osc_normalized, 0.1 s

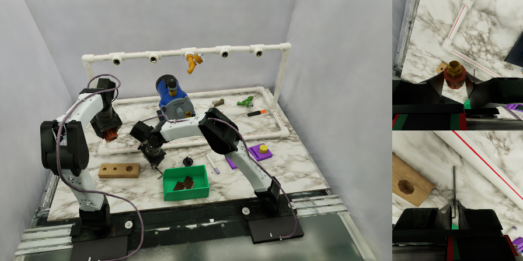R 276 121 21, 35 26 -90, 59 -81 0, 9. L 346 290 169, 43 26 -87, 51 -86 0, 52. Camera -425 22 886, 71 -9 -70, -12 -99 0

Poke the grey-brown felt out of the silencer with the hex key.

[0.001, -0.002, -0.001, -0.003, 0.003, 0.000, 0.53, 0.000, 0.000, 0.000, 0.000, 0.000, 0.000, 0.75]
